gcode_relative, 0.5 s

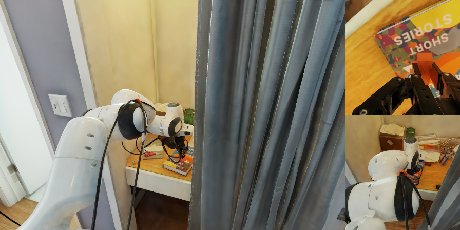R 731 170 92, 16 -6 -98, 36 93 0, 19. Camera -43 -311 793, 74 52 -43, 57 -82 -2

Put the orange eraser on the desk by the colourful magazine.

G91 G1 X-17.5 Y-43.4 Z-11.4 A0.1 B0.1 C-12.4 S0.0
